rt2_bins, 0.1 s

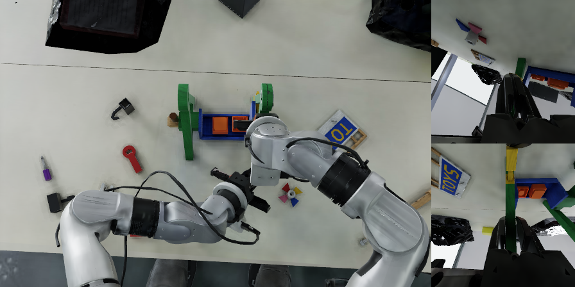R 366 -46 122, 48 3 -87, -9 100 -1, 16. L 287 -50 49, 65 -48 -58, 36 87 -32, 0. Camera 145 19 834, 24 2 -97, 10 -100 0

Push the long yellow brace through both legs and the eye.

0 128 128 128 127 127 128 255 130 128 128 128 128 128 255
